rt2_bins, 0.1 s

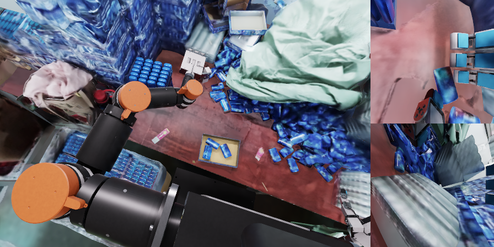R 279 -477 146, 79 1 -61, -32 86 -40, 141, tips -101 -34 149, -164 -200 127, -134 -219 125, -105 -237 123. L 671 282 16, -5 18 -98, 84 54 5, 24, tips -101 65 136, -98 113 134, -63 114 122, -34 123 112. Camera 85 158 939, 31 10 -95, 30 -95 0

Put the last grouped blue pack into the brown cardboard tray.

0 128 128 128 128 128 128 1 128 128 128 128 128 128 128 128 128 128 128 128 128 128 133 128 128 128 216 128 128 128 128 128 128 128 128 128 128 128 128
